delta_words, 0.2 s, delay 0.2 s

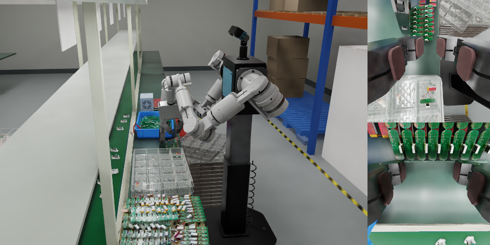R -161 938 2116, -9 100 -1, 7 -1 -100, 101. L -62 775 1954, 4 85 52, 99 -9 7, 35. Camera 955, 0 34 94, 100 0 0

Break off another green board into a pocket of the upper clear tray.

R right 0 tipaway 0 L left 10 down 119 away 62 tipaway 8 ccw 1 tipright 2 close 1
